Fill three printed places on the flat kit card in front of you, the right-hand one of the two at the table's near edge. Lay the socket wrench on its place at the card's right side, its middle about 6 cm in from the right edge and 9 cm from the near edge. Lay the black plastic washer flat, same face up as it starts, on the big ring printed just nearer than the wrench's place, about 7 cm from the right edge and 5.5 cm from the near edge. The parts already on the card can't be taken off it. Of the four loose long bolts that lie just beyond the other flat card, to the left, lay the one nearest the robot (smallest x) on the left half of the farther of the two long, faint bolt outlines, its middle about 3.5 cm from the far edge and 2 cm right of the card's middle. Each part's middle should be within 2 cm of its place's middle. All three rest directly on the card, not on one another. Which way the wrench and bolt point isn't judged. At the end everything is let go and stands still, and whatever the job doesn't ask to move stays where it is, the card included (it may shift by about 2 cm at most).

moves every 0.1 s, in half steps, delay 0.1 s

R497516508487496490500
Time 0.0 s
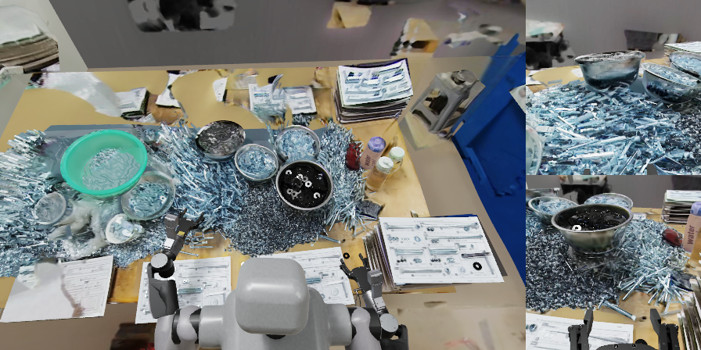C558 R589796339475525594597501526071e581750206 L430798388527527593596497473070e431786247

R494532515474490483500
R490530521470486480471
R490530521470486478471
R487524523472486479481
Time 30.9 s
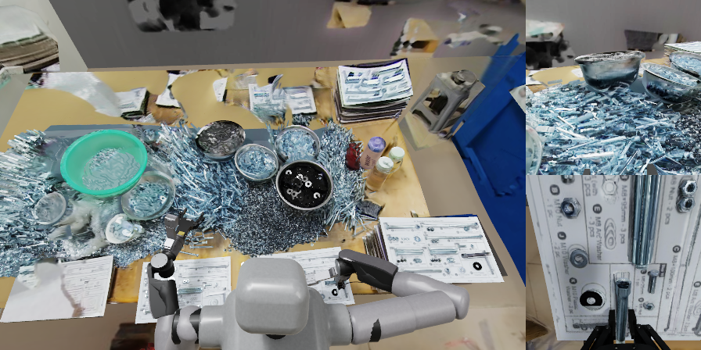C558 R582838324510599502488499599015e634730286 L430798388527527593596497473070e431786247

R500512496
R500510496
R500504498
hold
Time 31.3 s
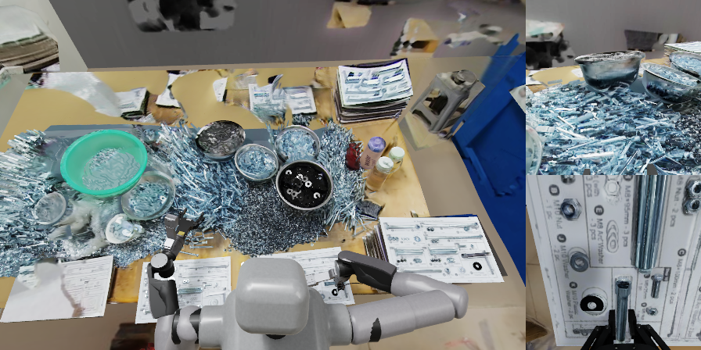C558 R582839323510599502488499599015e634731287 L430798388527527593596497473070e431786247

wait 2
R500500500500500500514
R500500500500500500510
R500500500500500500507
hold
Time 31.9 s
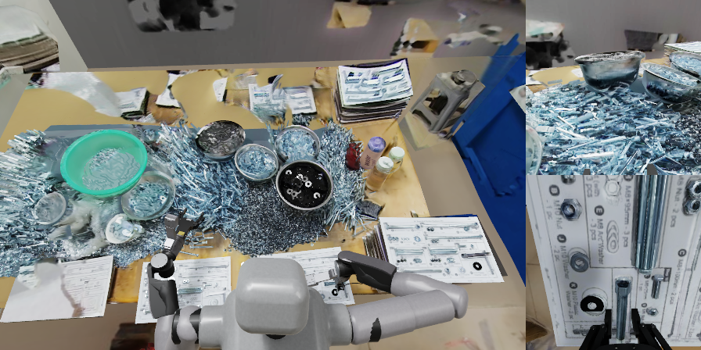C558 R582839323510599502488499599024e634731287 L430798388527527593596497473070e431786247

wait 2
R500480500
R502460500
R515434508
R529418511
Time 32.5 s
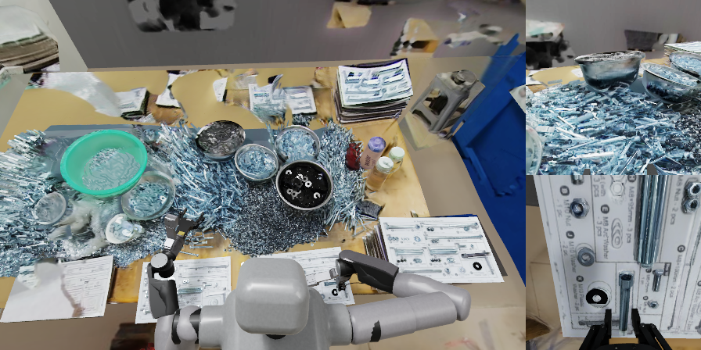C558 R582834322510600500488501599024e634729284 L430798388527527593596497473070e431786247

R521446512
R509480511
R500496504
hold
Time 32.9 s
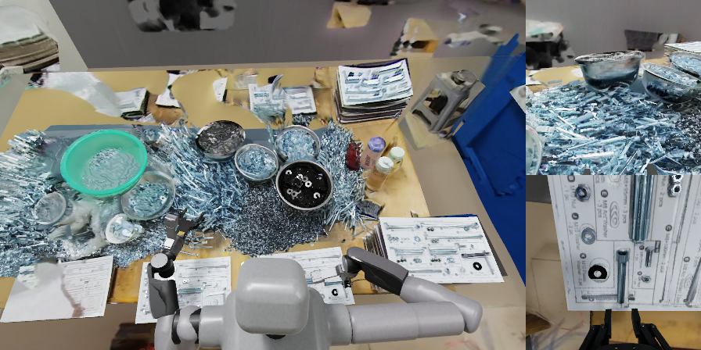C558 R586826323510600501488500599024e636725278 L430798388527527593596497473070e430785247

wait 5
L493510487495514507500
L489522477490528515500
L477528471490530521460
L477528471490530521460
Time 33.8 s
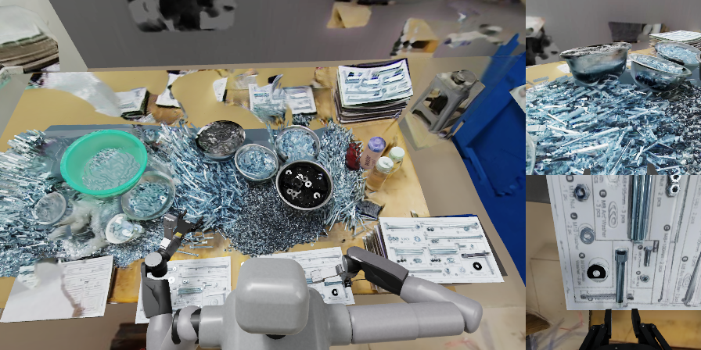C558 R586826323510600502488500599024e636725278 L429800385537532587592502460064e424782247

L477530469490530521464
L477528471490530521483
L479530471488532521493
L479528471488532521500
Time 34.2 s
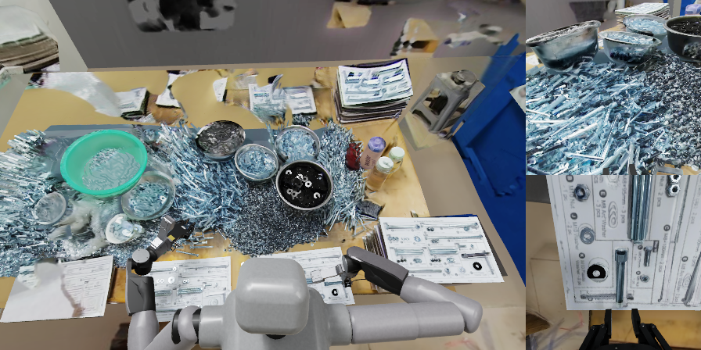C558 R586826323510600502488500599024e636725278 L426806378550544574579510440023e411775249

L479528471490532521500
L481528472490532521500
L481528472490532521500
L481526474490530519500
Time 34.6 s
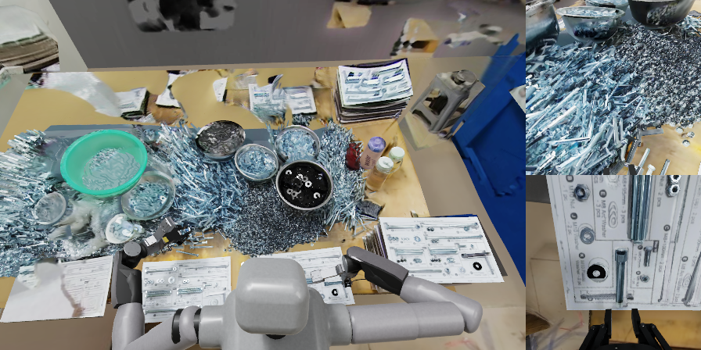C558 R586826323510600502488500599024e636725278 L423811372559557557561515422022e401767254

L479526471490530519500e450442532
L479526471490532521500e449434536
L479530469487534523500
L483530472488532521500
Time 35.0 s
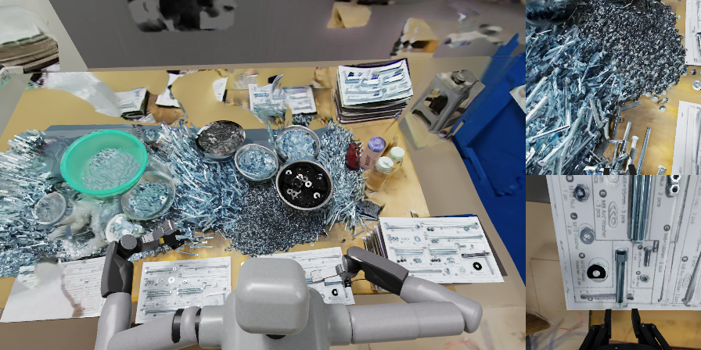C558 R586826323510600502488500599024e636725278 L420817366561569539539516409022e392757261

L485528476490530519500e475458543
L487528476490532519500e477458544
L487534474490532521500
L492534479490532519500
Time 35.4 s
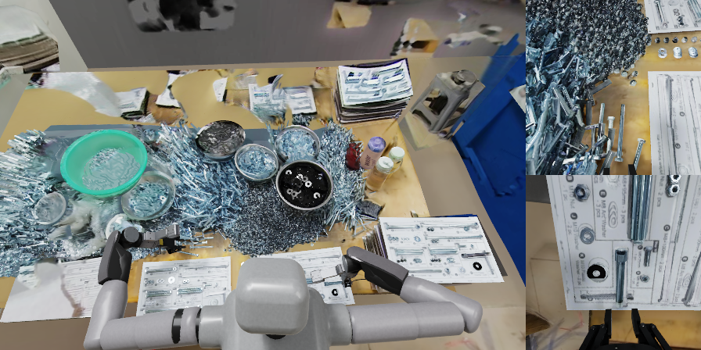C558 R586826323510600502488500599024e636725278 L417824360557580518515512402022e388751269

L500532486490530517500
L505526493492526515500e501494540
L508518497495520509500e496484534
L502516496497514510500
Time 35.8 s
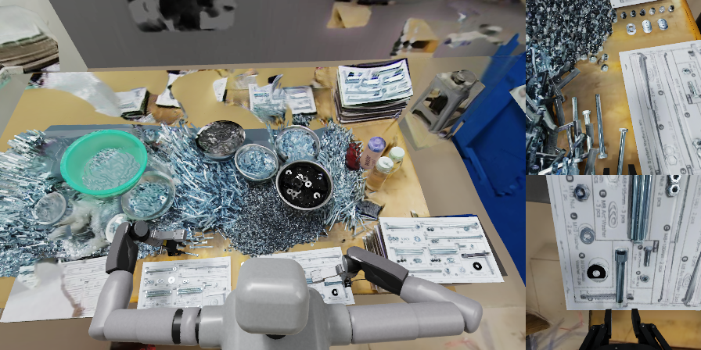C558 R586826323510600502488500599024e636725278 L418830356549587502494506400022e389752276

L502516498497510508500
L508514499498510504500
L508514499498510504500e499490522
L506514499497510506500e495482524
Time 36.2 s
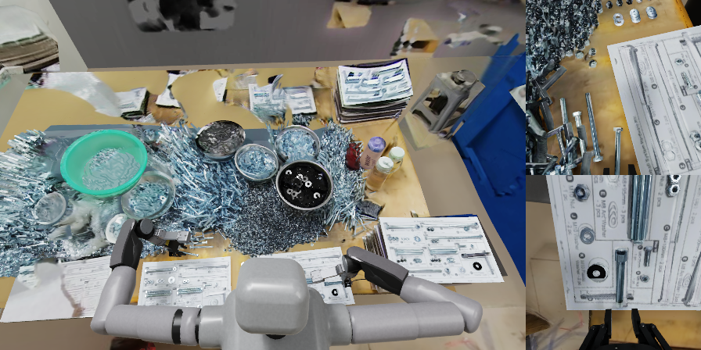C558 R586826323510600502488500599024e636725278 L418833355545589496486503401022e390752280

L500512498497510508500
L502508502498506504500
L504504500
Le497490506
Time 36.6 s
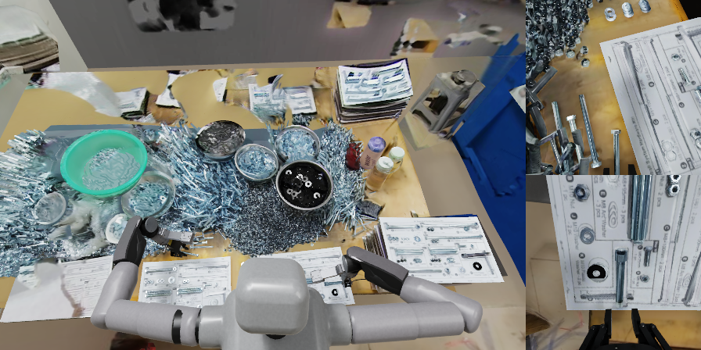C558 R586826323510600502488500599024e636725278 L419835355542590492481501402022e389750283

Le496488504
hold
hold
hold
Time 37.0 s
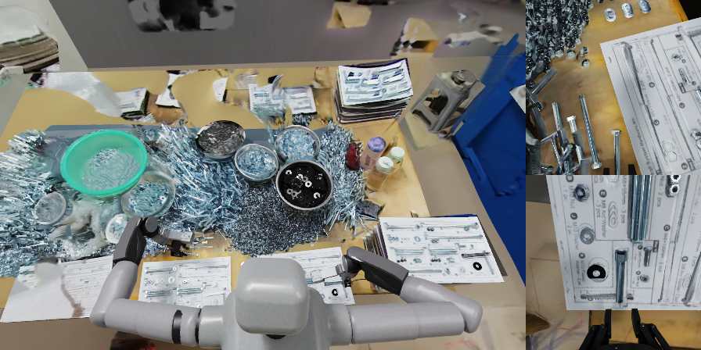C558 R586826323510600502488500599024e636725278 L419835355542590492480501402022e389749284

hold
hold
hold
hold
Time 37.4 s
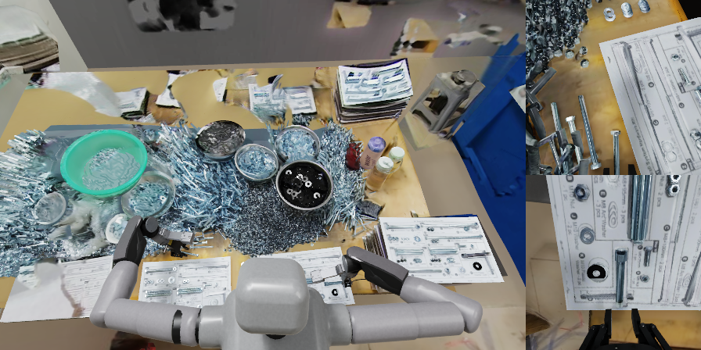C558 R586826323510600502488500599024e636725278 L419836355542590492480500402022e389749284

hold
L502504500
L506510501
L506510499
L506512499e495486507
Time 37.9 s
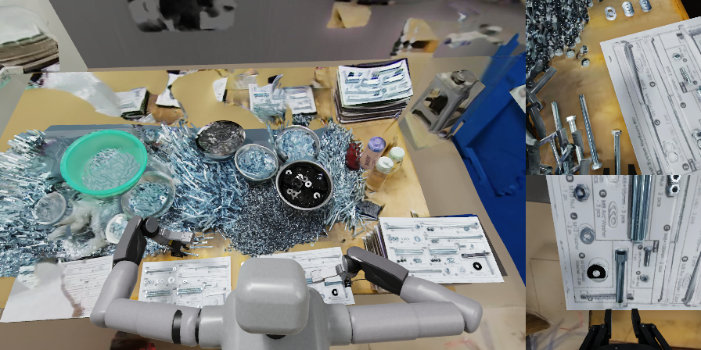C558 R586826323510600502488500599024e636725278 L419836355542590492480501402022e389749284

L504514498e495484509
L498510498
L500508500
L500512500
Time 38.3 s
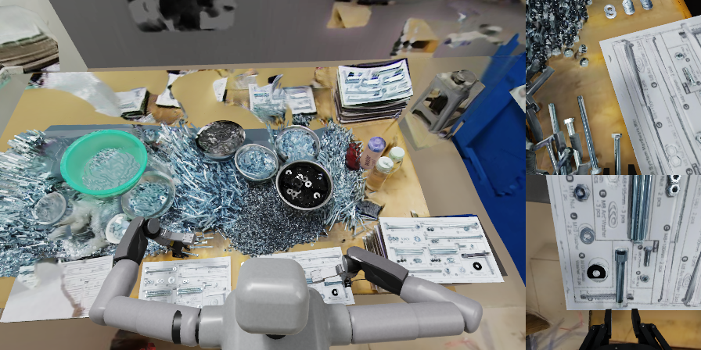C558 R586826323510600502488500599024e636725278 L420839355542590492480501402022e389748286

L502512498
L504510498e497488508
L502508498e495484507
L496506500
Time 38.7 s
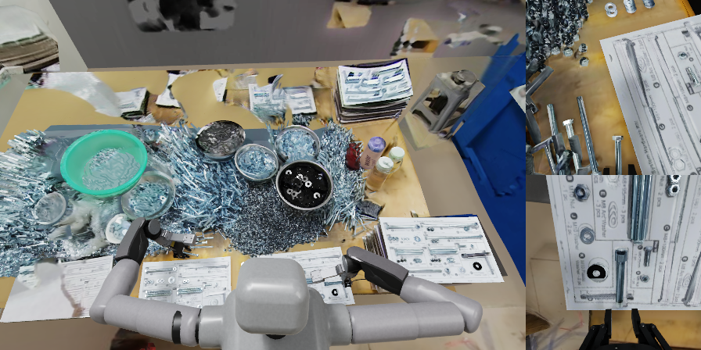C558 R586826323510600502488500599024e636725278 L421841355542590492480501402022e389747286

L498504502
L500506500
L502508500
L500500500
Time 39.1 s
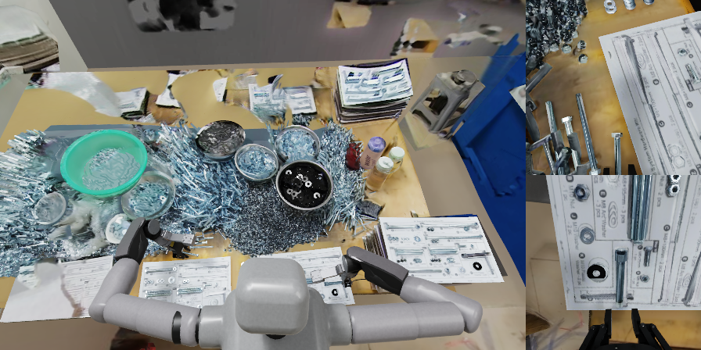C558 R586826323510600502488500599024e636725278 L420841355542590492480501402022e389746287

hold
hold
hold
L500500500500500500478
L500500500500500500478
